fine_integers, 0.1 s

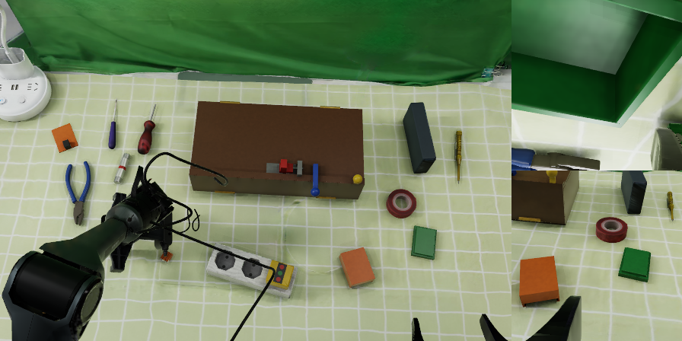R 176 -286 136, 92 8 -38, 11 -99 5, 100. L 304 315 16, -8 53 -84, -99 -14 1, 18. Camera 11 9 1027, 42 3 -91, 7 -100 0
17577,-28554,13596,-25905,-1904,-17381,9980,30398,31513,1618,-20491,17751,6046,1822

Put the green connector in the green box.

17579,-28555,13601,-25904,-1905,-17384,9980,30585,31269,4607,-21111,17394,5683,1328
